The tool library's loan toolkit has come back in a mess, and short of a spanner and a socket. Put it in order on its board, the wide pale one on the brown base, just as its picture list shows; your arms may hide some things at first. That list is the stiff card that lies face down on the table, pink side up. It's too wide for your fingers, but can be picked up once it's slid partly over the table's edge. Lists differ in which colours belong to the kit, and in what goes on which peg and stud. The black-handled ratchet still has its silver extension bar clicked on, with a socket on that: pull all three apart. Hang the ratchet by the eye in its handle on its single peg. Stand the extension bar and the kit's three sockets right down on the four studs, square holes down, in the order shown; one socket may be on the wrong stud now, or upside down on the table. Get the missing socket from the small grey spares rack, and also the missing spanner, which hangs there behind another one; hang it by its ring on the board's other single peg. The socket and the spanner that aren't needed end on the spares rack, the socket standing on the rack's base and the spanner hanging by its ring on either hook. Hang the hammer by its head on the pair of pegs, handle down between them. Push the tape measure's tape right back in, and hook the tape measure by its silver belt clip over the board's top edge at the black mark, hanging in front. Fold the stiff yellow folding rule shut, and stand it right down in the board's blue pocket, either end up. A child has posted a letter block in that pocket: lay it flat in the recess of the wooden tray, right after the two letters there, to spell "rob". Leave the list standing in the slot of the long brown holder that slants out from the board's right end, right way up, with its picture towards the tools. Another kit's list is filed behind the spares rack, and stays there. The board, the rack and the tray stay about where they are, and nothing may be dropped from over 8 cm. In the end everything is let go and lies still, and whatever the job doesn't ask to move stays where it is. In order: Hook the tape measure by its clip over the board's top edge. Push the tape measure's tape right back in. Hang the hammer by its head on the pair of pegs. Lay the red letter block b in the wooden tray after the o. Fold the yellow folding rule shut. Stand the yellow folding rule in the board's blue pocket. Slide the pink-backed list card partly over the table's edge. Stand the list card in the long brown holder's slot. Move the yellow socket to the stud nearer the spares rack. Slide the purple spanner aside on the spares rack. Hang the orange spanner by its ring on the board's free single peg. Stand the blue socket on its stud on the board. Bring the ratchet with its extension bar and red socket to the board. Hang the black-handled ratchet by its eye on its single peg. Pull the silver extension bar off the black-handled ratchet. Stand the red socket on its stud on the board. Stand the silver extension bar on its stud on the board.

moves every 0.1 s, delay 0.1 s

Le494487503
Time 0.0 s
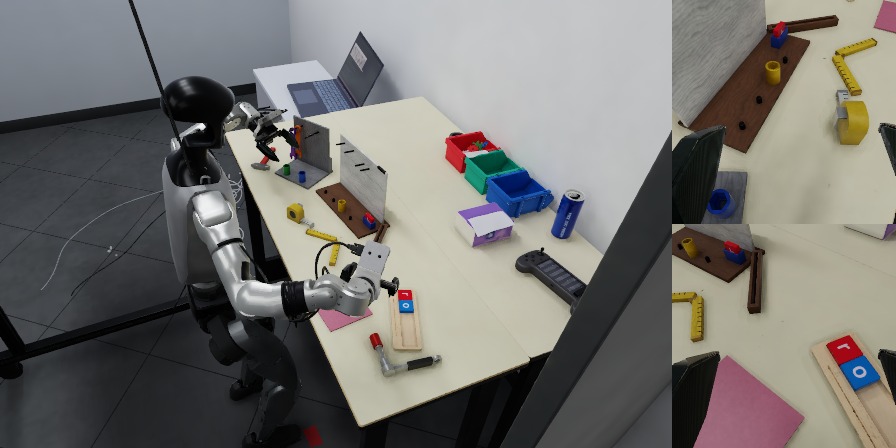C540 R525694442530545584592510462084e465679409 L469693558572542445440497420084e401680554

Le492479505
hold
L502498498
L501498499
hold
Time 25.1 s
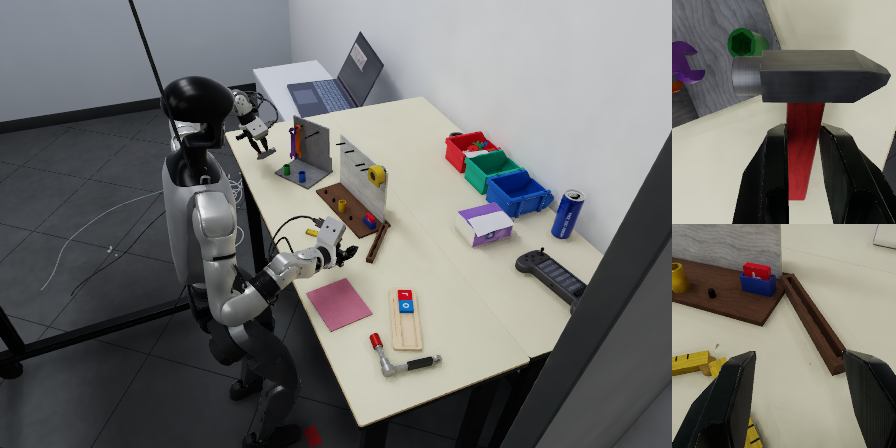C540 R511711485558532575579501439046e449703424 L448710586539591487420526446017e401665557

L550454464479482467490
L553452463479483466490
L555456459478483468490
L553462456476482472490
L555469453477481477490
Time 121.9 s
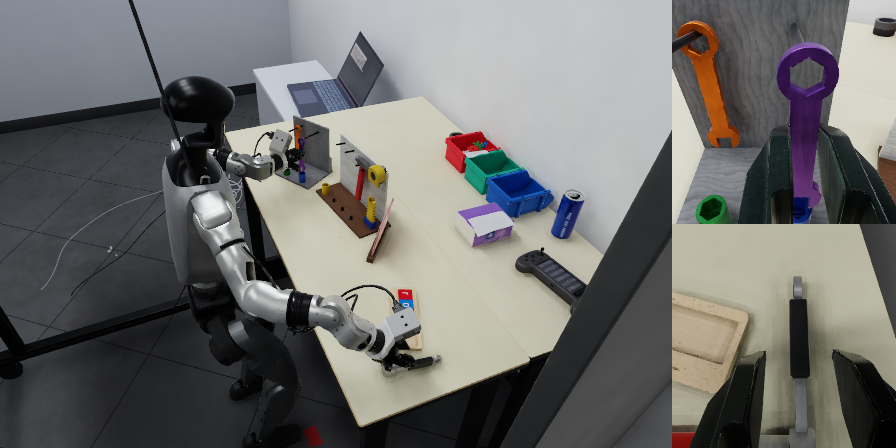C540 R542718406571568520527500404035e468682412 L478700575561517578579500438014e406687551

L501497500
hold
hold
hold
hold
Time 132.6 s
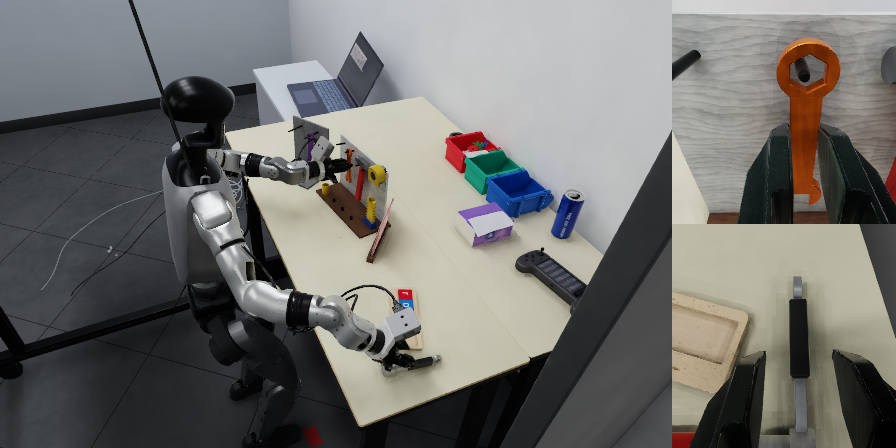C540 R542718406571568520527500404035e468682412 L514698554586514549549498413014e430692547

L502501502
hold
hold
L500500501502500500517
L500500501502500500517
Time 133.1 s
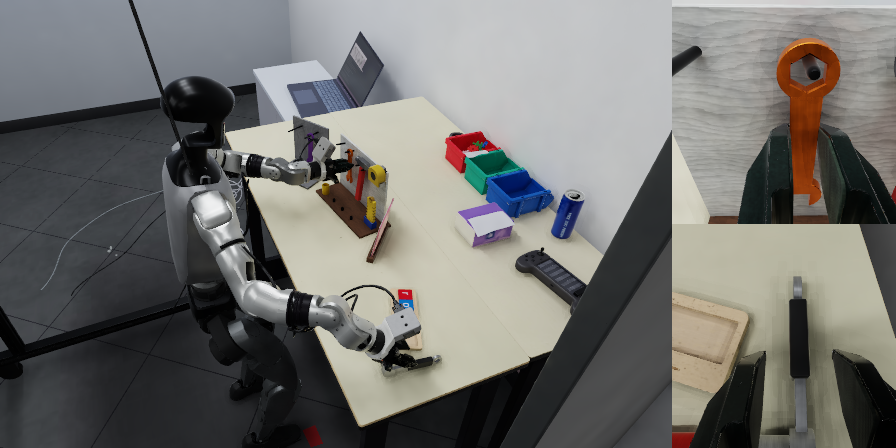C540 R542718406571568520527500404035e468682412 L514698555586513549550498413015e430692546

L500500500501500500514
hold
hold
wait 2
L495499497
L489499494
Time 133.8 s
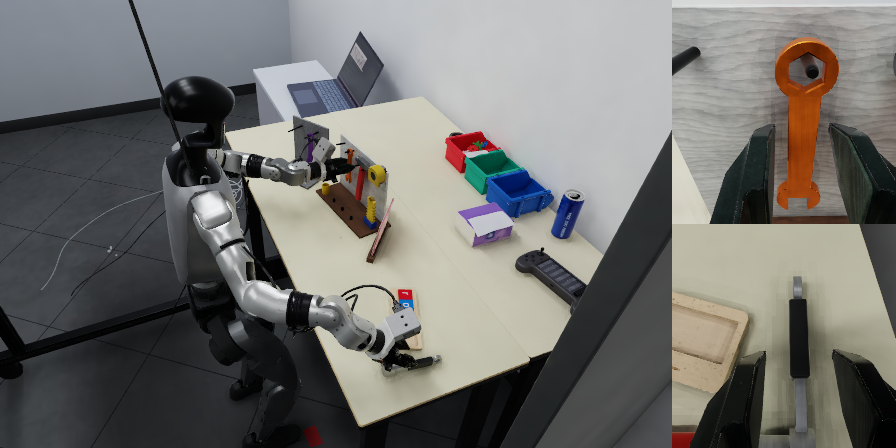C540 R542718406571568520527500404035e468682412 L514698555586513549550499413029e430692546

L480498489499499501500
L473499487499498503500
L469507496493491510500
L468516507487485517500
L462524519483482521508
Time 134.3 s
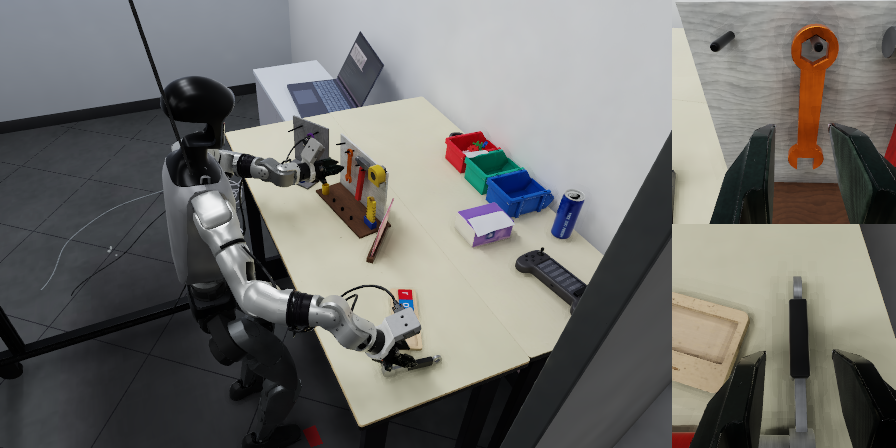C540 R542718406571568520527500404035e468682412 L505698553582519555556499417029e425692548

L456529524482483521508
L454528526485488517507
L457526524488492512500
L463520521492496508500e466496504
L469517518493497505500
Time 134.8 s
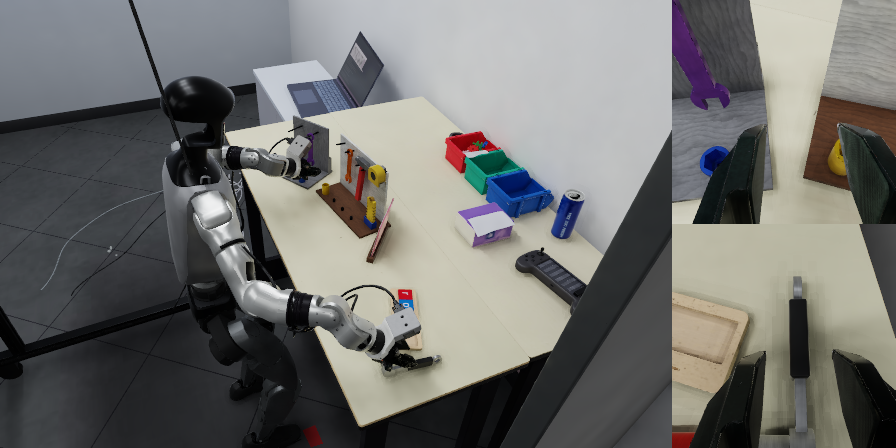C540 R542718406571568520527500404035e468682412 L486709565560549564573501431039e416690551

L475512515496499503500
L477510514497499502500
L483508509
L487506507
L493503504
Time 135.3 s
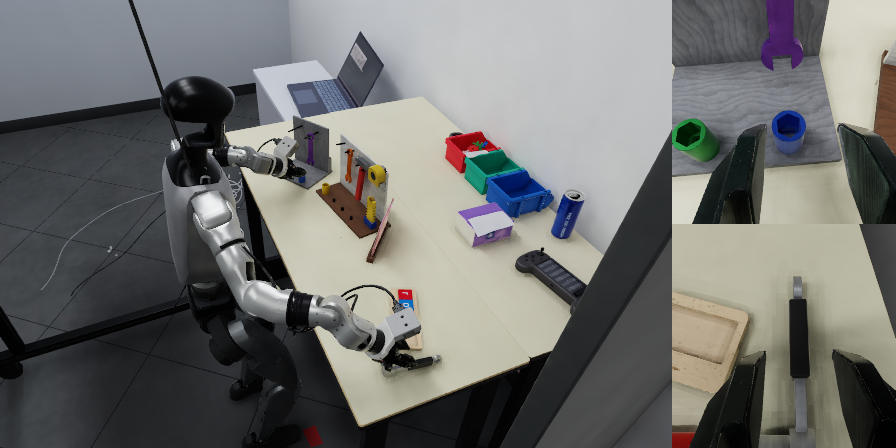C540 R542718406571568520527500404035e468682412 L476715571556555562574500433039e405688551

L496502502
L498501501
L497502501
L497502501
L497502501
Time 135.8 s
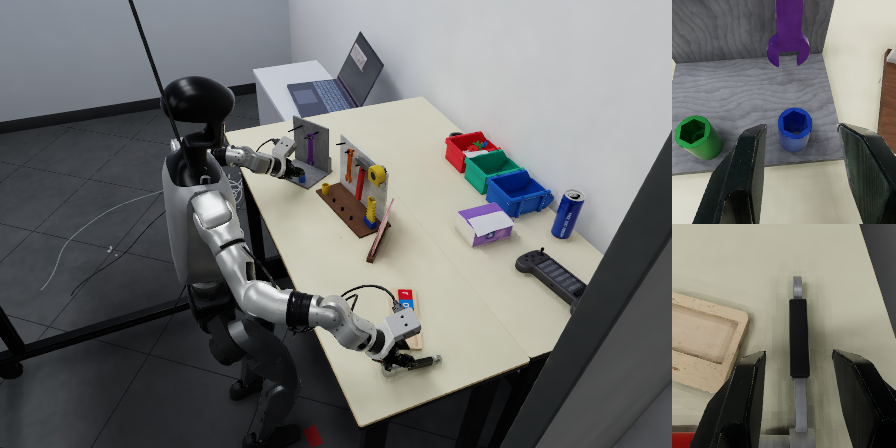C540 R542718406571568520527500404035e468682412 L475715571556555562574499433039e404687551

L497501500
L498501500
hold
hold
hold
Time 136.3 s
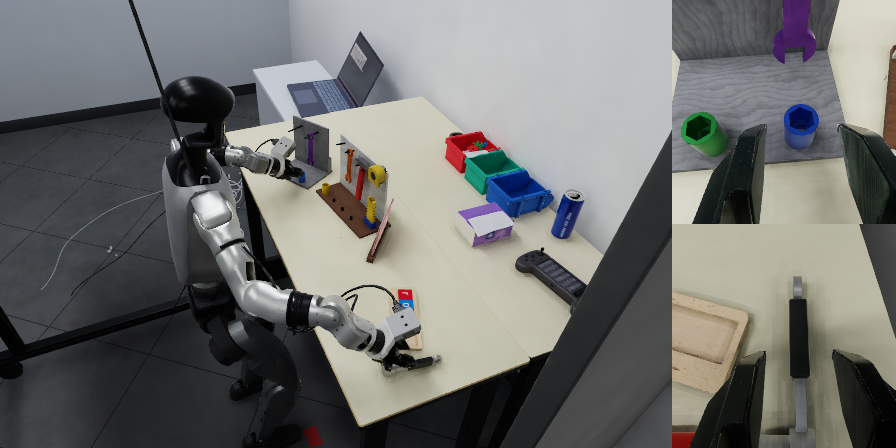C540 R542718406571568520527500404035e468682412 L474716572556555562574500433039e404688551

L502504502
L504509504
L507515508
L508518510501499501500
L507517509
L505514508
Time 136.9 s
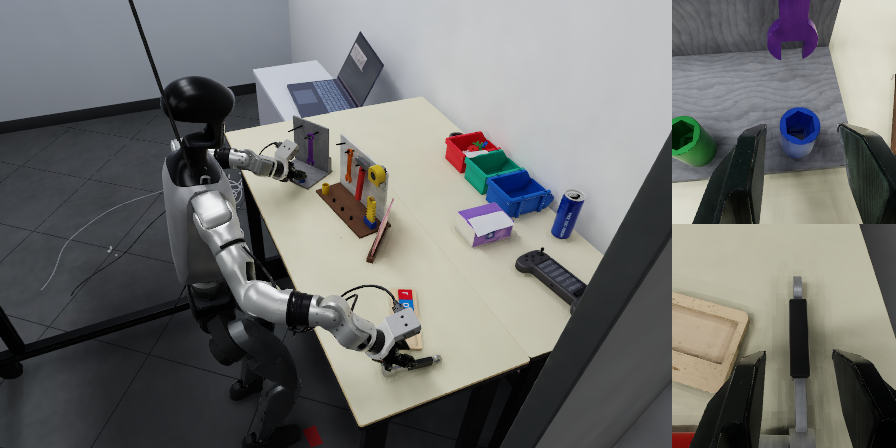C540 R542718406571568520527500404035e468682412 L477720573556556561574499433039e405689550

L503508505
L502504503
L501501501500500500461
L501500500500500500461
L501500500500500500474
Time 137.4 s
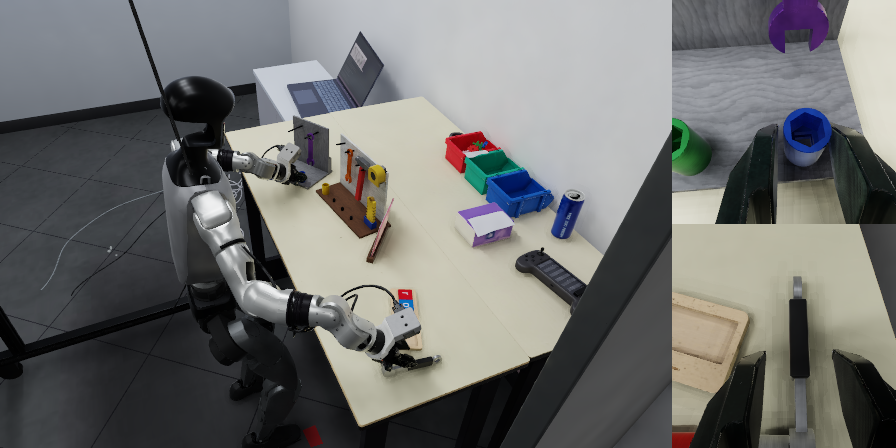C540 R542718406571568520527500404035e468682412 L478723575555556562575500434024e407690549

L501500500500500500479
L501500500500500500479
L500501500500500501479
hold
hold
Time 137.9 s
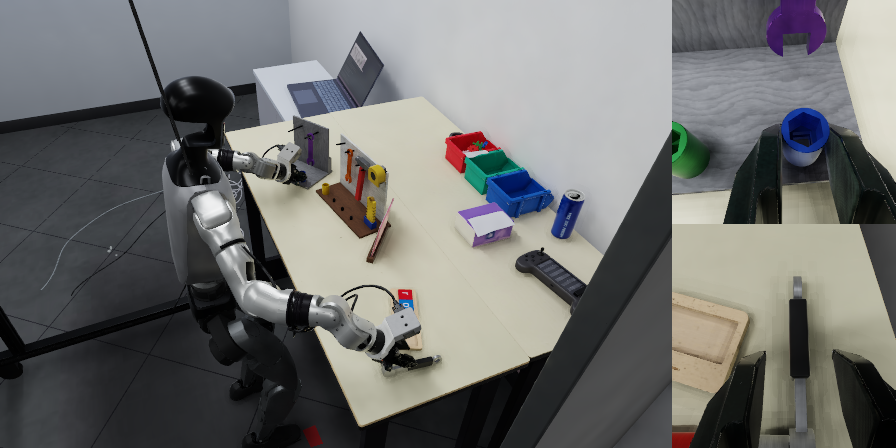C540 R542718406571568520527500404035e468682412 L478723575555556562575500434022e407690550

hold
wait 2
L498493498
L496486495
L503477487500505499490
L510474481500509499490
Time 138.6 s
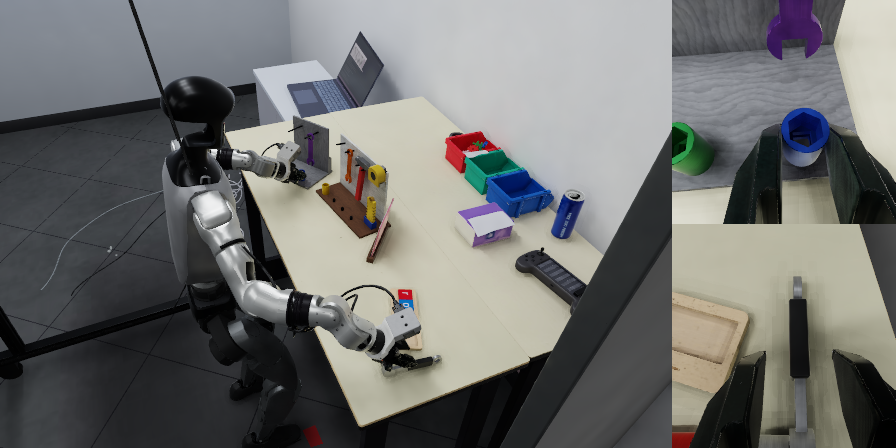C540 R542718406571568520527500404035e468682412 L478720574556556562574500433022e407689550

L523474471500515500490
L533474463500520500490
L538481458499522501490
L538489456499522502490
L535503460498518503490
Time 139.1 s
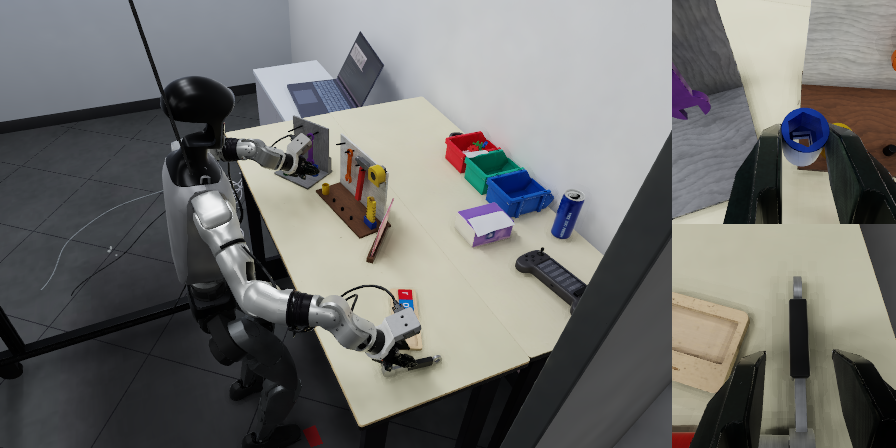C540 R542718406571568520527500404035e468682412 L492708559572554544553499415022e416687553

L531514467499515503490
L522522478500510503490
L517523488502507502490
L511520494501504502490
L508516497
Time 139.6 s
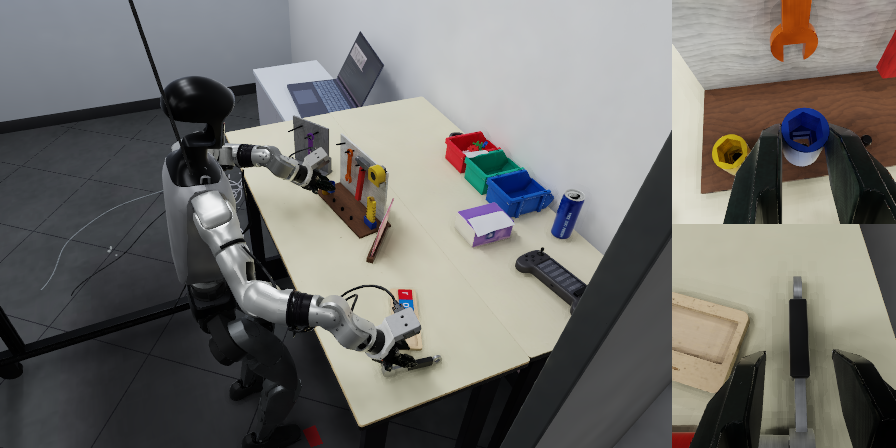C540 R542718406571568520527500404035e468682412 L501715548575558531538499408022e425689550

L505507500
L503501501
L502499501
L502498501
L502498501
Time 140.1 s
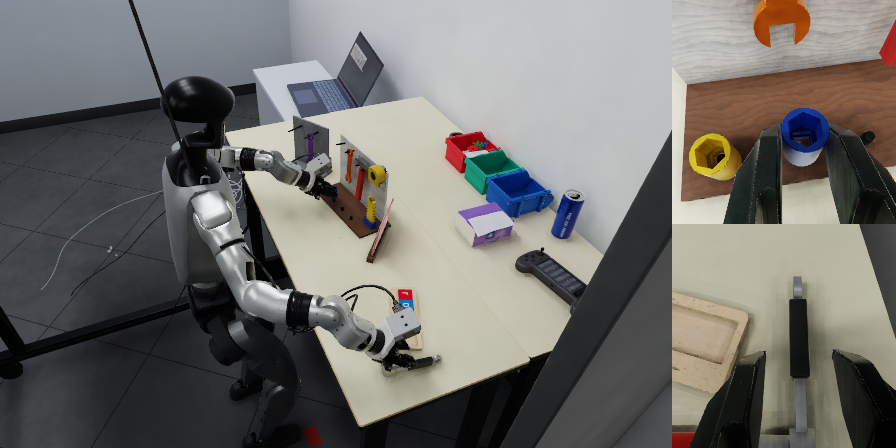C540 R542718406571568520527500404035e468682412 L503718548575559530537500407022e426690549

L502497500
L501498500
L501498500
L501498500
hold
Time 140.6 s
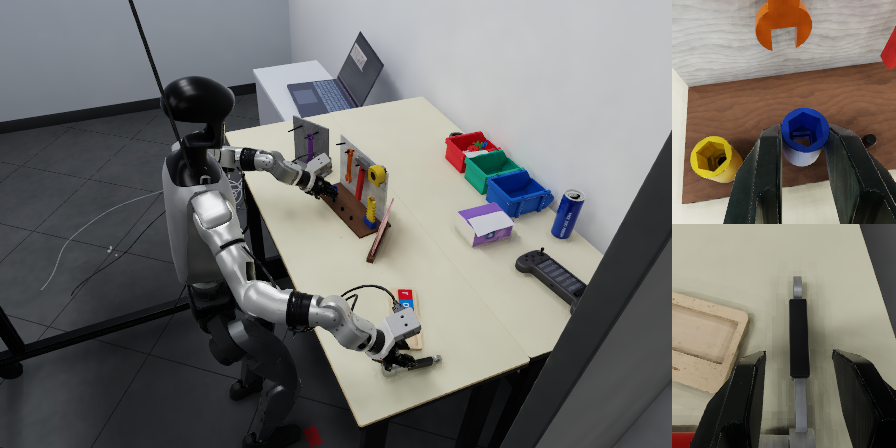C540 R542718406571568520527500404035e468682412 L503718548576558530538500407022e426690549

hold
L499503499501501499490
L498508499502501498490
L498507499
L499505499
L499503500
L499505500
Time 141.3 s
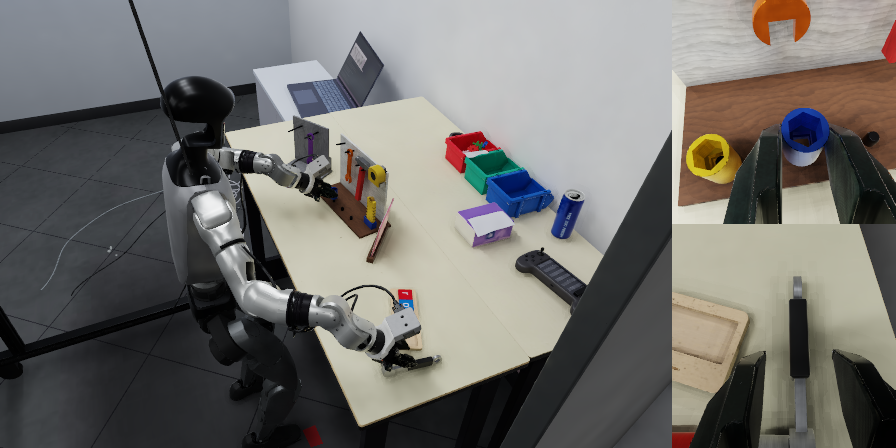C540 R542718406571568520527500404035e468682412 L503719548577555531537501407022e425691549

L498506500
L498507500
L498508501
L499508501
L499509501
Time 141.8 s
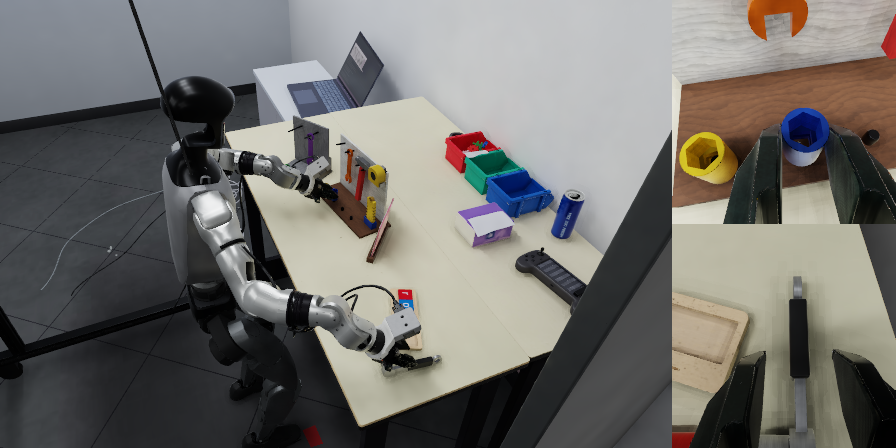C540 R542718406571568520527500404035e468682412 L503721548577555531537500407022e425691548

L499510501
L499509501
L498507500
L497507499
L498504499
